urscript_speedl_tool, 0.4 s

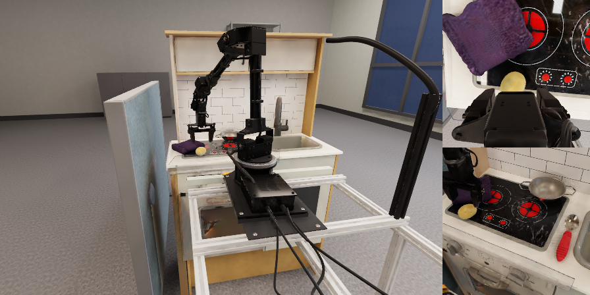R -72 239 774, -2 100 2, 96 1 27, 56. Camera 364, 0 33 94, 100 1 0

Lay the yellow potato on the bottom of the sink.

speedl(in_tool([0.009, -0.005, 0.004, 0.00, 0.00, 0.00]), a=5)
rq_move(0)
